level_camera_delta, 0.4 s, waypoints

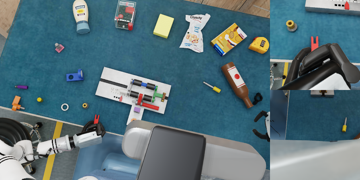R 442 934 52, -56 82 15, 26 0 97, 25, tips -31 81 134, -35 121 133, -30 80 72, -46 83 67, -64 89 60. L -172 1118 76, 12 76 64, 98 -1 -18, 16, tips 33 84 132, 38 117 130, 32 81 71, 49 85 65, 65 90 57. Camera 1125, 0 98 19, 100 0 0

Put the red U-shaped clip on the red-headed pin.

R500500500500500500505t500500500i500500500 L515425508471477481484t500500500r500500500
